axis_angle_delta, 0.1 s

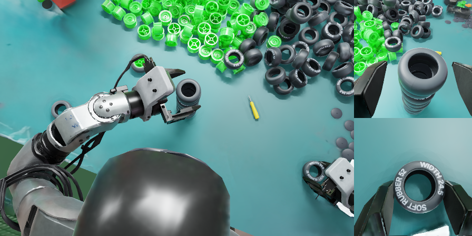R 178 -315 12, 40 51 -77, 79 -62 0, 46. L 272 13 164, 50 -79 -37, -84 -54 2, 72. Camera 96 2 722, 21 4 -98, 19 -98 0

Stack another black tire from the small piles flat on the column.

right position: 0.0 0.2 0.6; rotation: -0.70 0.70 -0.13 0.6; gripper: 3.8
left position: -0.1 0.2 0.6; rotation: 0.28 -0.88 0.37 0.4; gripper: 7.2
